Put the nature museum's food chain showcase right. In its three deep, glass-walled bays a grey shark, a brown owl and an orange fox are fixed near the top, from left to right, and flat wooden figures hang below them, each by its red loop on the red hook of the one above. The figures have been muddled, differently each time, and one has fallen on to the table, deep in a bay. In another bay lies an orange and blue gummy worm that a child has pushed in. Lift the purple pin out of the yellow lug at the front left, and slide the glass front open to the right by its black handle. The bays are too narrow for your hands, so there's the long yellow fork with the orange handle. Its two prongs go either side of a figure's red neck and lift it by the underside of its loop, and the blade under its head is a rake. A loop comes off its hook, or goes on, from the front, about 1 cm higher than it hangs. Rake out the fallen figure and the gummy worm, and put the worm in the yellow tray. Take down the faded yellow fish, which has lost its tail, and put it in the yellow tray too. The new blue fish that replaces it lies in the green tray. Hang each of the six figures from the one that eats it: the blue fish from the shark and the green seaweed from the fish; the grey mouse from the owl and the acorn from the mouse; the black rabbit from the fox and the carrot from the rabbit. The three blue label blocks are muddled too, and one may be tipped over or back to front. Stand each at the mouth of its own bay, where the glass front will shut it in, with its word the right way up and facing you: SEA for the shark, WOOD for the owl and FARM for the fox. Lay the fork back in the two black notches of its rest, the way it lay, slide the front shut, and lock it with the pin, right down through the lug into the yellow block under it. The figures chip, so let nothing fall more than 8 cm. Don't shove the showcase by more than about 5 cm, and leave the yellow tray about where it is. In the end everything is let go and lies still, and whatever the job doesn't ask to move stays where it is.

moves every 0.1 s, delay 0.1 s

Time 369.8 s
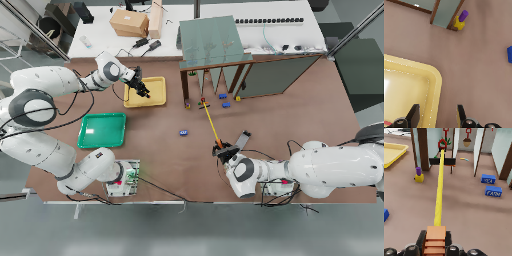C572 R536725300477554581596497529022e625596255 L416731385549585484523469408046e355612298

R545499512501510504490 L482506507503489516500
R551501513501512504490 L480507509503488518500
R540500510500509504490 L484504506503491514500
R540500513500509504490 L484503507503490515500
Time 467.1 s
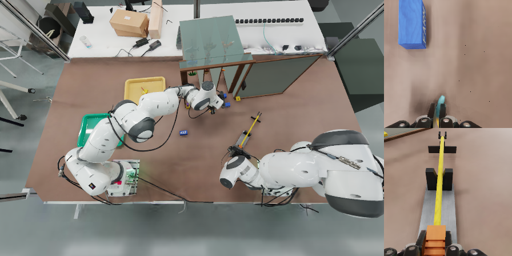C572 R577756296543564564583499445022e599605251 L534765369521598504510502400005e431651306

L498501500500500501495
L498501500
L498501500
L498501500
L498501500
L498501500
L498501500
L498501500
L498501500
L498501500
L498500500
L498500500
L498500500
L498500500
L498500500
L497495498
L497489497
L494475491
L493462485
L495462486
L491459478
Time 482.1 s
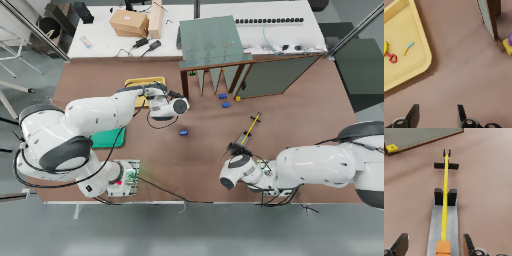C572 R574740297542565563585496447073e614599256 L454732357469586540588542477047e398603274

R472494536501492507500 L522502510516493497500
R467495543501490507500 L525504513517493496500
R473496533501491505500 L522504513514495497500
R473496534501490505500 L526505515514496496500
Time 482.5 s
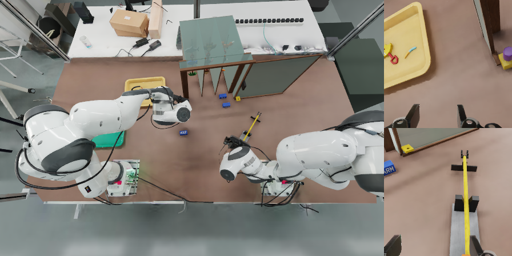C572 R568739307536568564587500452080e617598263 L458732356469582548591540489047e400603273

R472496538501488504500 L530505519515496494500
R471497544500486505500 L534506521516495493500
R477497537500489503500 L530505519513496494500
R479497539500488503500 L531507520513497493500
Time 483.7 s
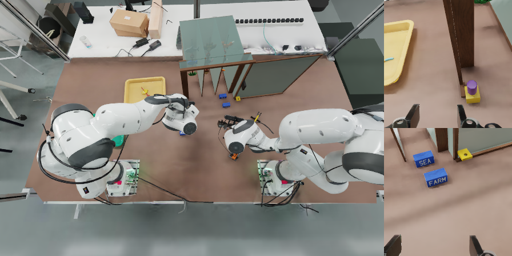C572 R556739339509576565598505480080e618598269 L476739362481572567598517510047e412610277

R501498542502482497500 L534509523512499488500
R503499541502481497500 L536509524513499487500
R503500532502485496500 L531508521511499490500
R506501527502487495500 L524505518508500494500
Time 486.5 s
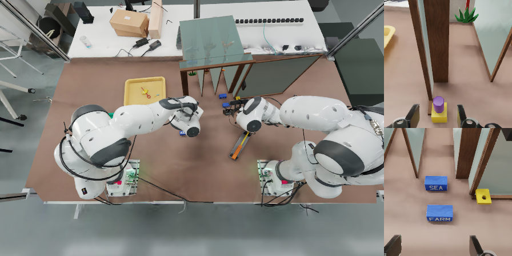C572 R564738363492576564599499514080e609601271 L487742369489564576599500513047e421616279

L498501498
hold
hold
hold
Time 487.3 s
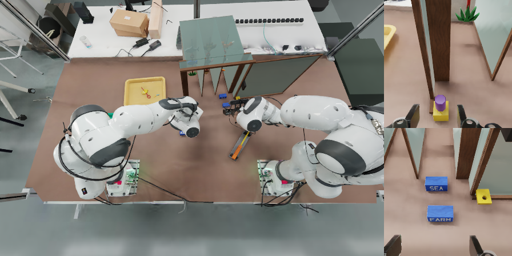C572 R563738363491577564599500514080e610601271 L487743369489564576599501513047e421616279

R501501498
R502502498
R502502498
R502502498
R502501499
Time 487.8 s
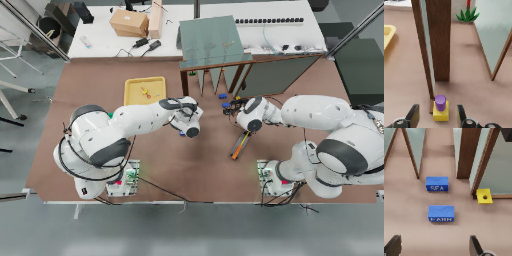C572 R563738362491577563599501514080e611601271 L487743369489564576599501513047e421616279

hold
hold
hold
hold
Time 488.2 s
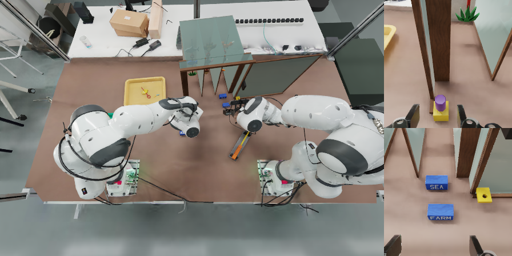C572 R563738362491577563599500514080e611601271 L487743369489564576599501513047e421616279

L500502502
L500504503
L499509507
L499515510
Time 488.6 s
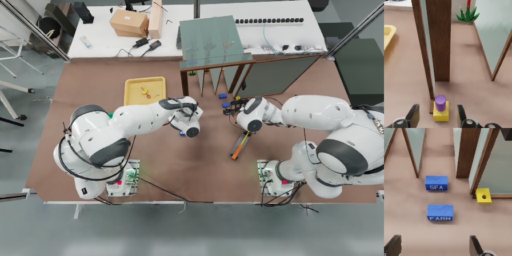C572 R564738362491577563599500514080e611601271 L487743369489564576599501513047e421616279

L499522514
L500527516
L503528516
L507526516
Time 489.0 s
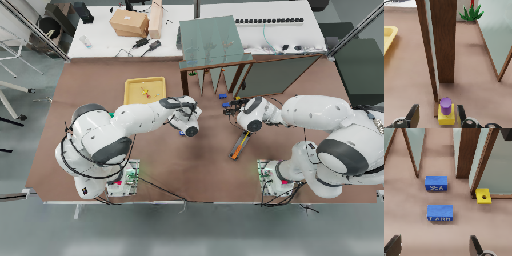C572 R564738362491577564599500514080e611601271 L484746372488564576599503513047e422618281

L509523516500499497500
L510520515500500497500
L510517514500500497500
L509516514500500497500
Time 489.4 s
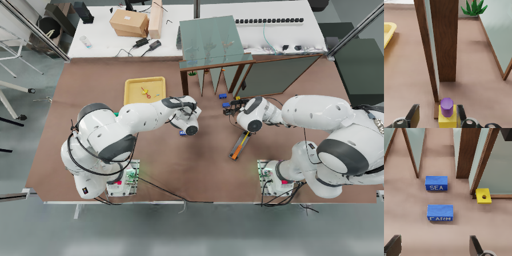C572 R564738362491577564599500514080e611601271 L484749374487564576599504514047e423620283

L508516514500500496500
L508516515500500496500
L507515513500500497500
L508513511
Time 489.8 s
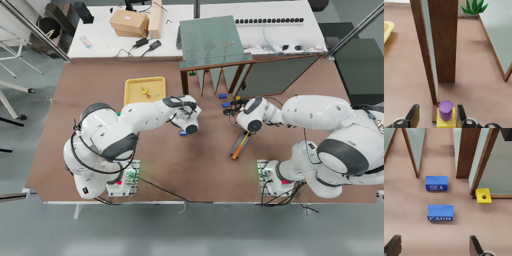C572 R564738362491577564599500514080e611601271 L484751376488564576599503514047e424621284

L509512508
L509510507
L509510507
L508510506
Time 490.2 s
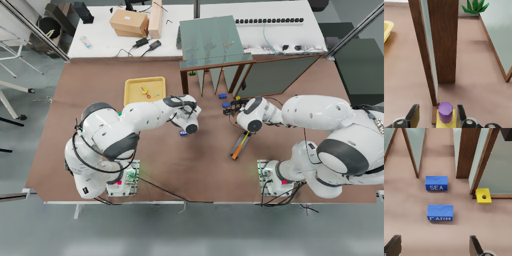C572 R564738362491577564599500514080e611601271 L484752377488564576599503514047e425622285

L507509506
L505507504
L503504502
L502500500
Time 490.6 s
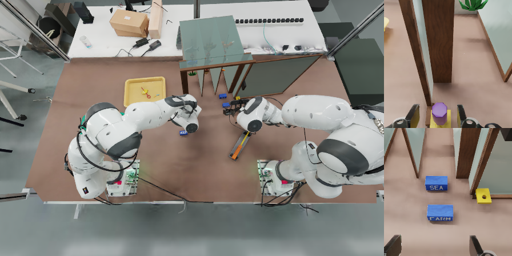C572 R564738362491577564599500514080e611601271 L485755378489564576599501514047e427624286

L501497499
L500496498
L499496498
L499497498
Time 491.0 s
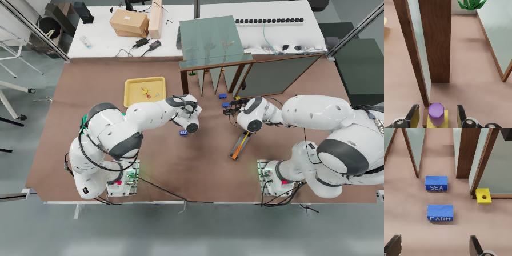C572 R564738362491577564599500514080e611601271 L486755379489564576599501513047e427625286

L498497498
L498498499
L497498499
L497498499
L498498498
L498498498
L498498498
L498499498
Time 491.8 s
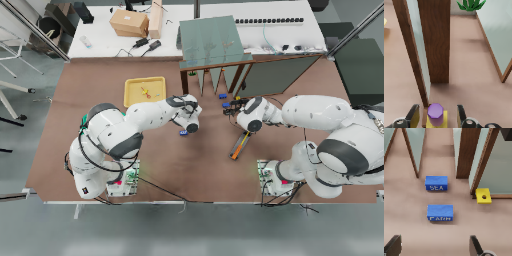C572 R564738362491577564599500514080e611601271 L486754379489564576599501513047e427625285

L498499498
L498500498
hold
hold
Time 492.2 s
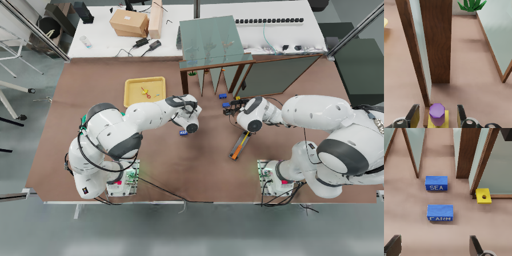C572 R564738362491577564599500514080e611601271 L486754378489564576599501513047e427625285

hold
hold
hold
L501500500500500500460
L501500500500500500460
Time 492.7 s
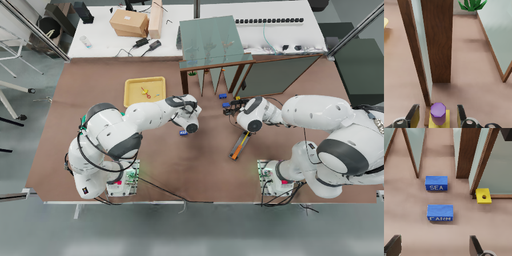C572 R564738362491577564599500514080e611601271 L486754378489564576599501513045e427624285

L500500500500500500460
L500500500500500500471
L500500500500500500483
L500500500500500500483
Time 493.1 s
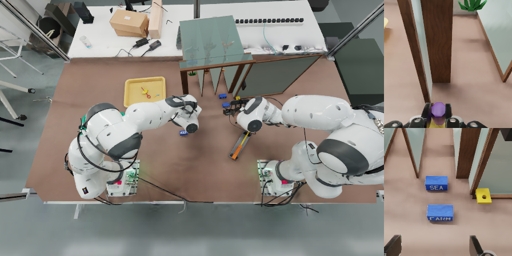C572 R564738362491577564599500514080e611601271 L486754378489564576599501513017e427624285

L500500500500500500483
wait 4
L500499500
L500497500
L500494500
L500492500500500499490
L500490501
L499488501500499499490
L499490501
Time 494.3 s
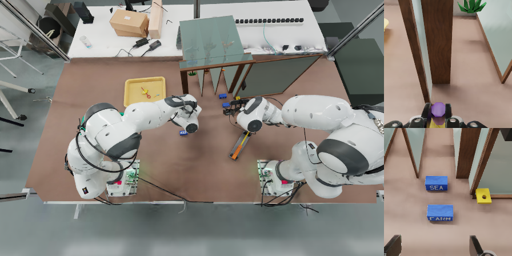C572 R564738362491577564599500514080e611601271 L486753378490564576599500514017e426624285

L500493501
L500496501
L500498501
hold
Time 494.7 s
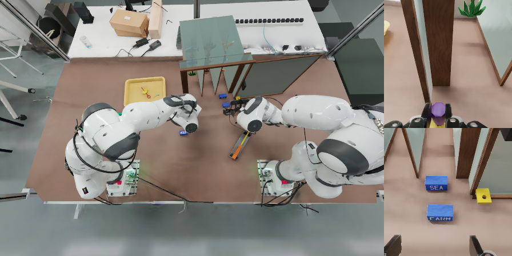C572 R564738362491577564599500514080e611601271 L486751378490564576599499514017e425622284

hold
hold
hold
hold
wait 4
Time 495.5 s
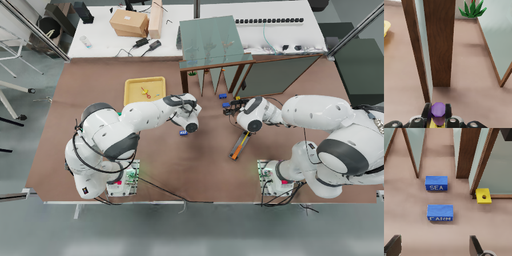C572 R564738362491577564599500514080e611601271 L486750378490564576599499514017e425622284

hold
hold
Re512498508
hold
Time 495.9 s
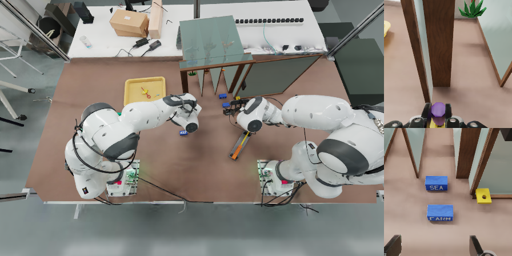C572 R564738362491577564599499514080e611601271 L486750378489564576599499514017e425622284

hold
R499499498
R498499497
R499500497
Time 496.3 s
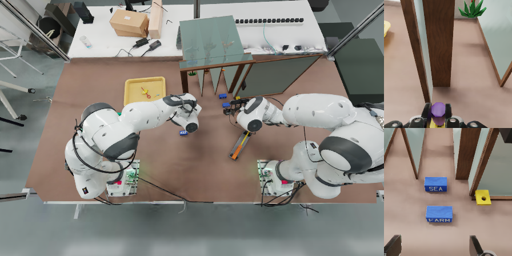C572 R564738363491576564599499514080e613600273 L486750378489564576599499514017e425622284

R500501497
R501502498
R501502499
hold
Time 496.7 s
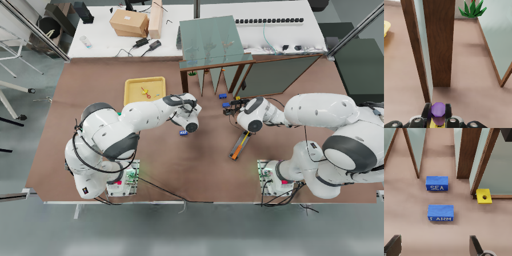C572 R564738362491577564599500514080e615600273 L486750378489564576599499514017e425622284

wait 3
L500499500
L500497500501500499490
L500493500
L500489500
L496481494501500497490
L492472488502500497490
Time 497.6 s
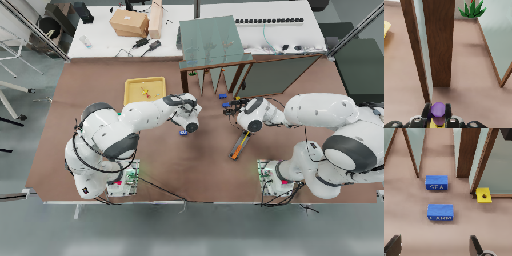C572 R564738362491577563599500514080e615600273 L486750378489564576599499514017e424621284

L483470476501500497490
L473471464
L469475459
L461478471501497499490
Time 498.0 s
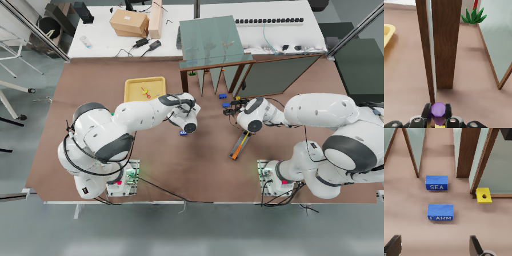C572 R564738362491577563599500514080e615600273 L483745374490565576599498515017e421617282

L457480487502495498490
L457484507502494498490
L458488522502493498490
L461491531501493498490
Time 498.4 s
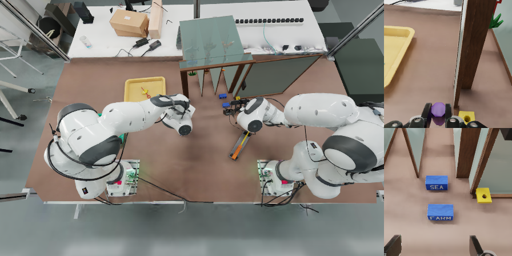C572 R564738362491577563599500514080e615600273 L473740372486564575598499520017e415612279

L472494523501495498490
L476494524500496498490
L479494526500496499490
L477494532500495499490
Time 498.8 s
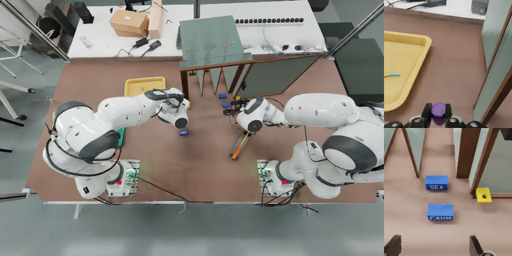C572 R564738362491577563599500514080e615600273 L463739381479563575596499528017e412611281

L483496525499497499490
L481499527499496498490
L479501529498495498490
L476502532499494499490
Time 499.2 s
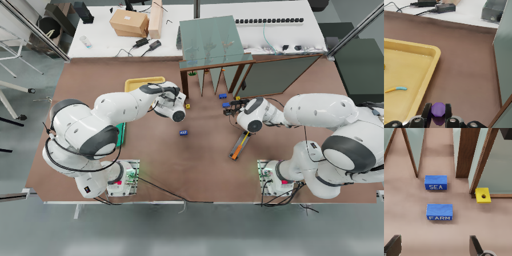C572 R564738362491577564599499514080e614600273 L455736389475563574594499533017e411612284

L472503535499494499490
R498499501 L469504535499493499490
R498499501 L469504532499493498490
R496502511502499501500 L467503530499493498490
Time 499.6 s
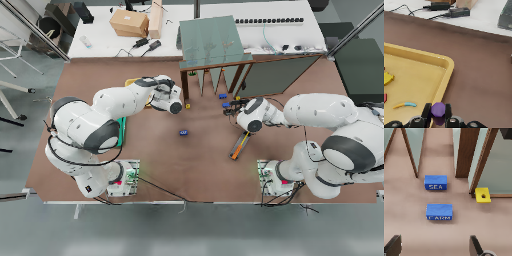C572 R564738362492577564599499514080e614600273 L445736399468563571591500541017e410613287

R494505521 L466503528499493498490
R492507529503499501500 L465502526499494499490
R491512538504499500500 L464502524499494499490
R490515544505499500500e458523521 L462503522500493498490
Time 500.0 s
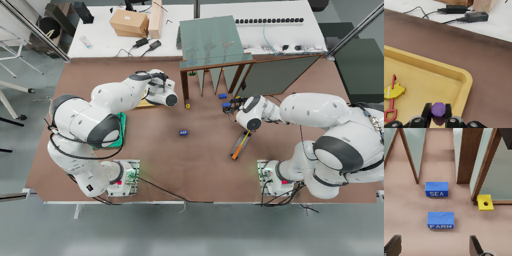C572 R563738367491575566599500514080e609602274 L433736407462563568587500549017e408614291

R489517546504499500500e464524527 L461503520500493498490
R489517547504499500500 L460503519500493498490
R489513549504499501500 L459503518500493498490
R488511550505499502500e483523532 L458503518500493498490
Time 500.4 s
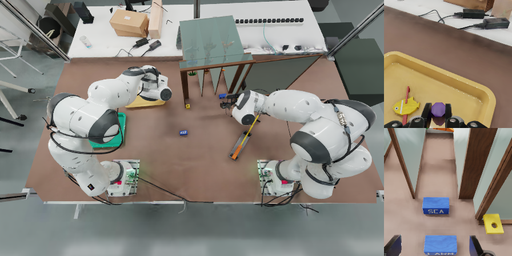C572 R560743380492572569599498513080e598609281 L420736412456563564583500556017e406615294

R489507536504498502500e494515527 L472503513500496498490
R491509528503498502500 L473503513500496498490
R494509522502498502500 L474502512500496498490
R495507519502498502500 L474502512500496499490
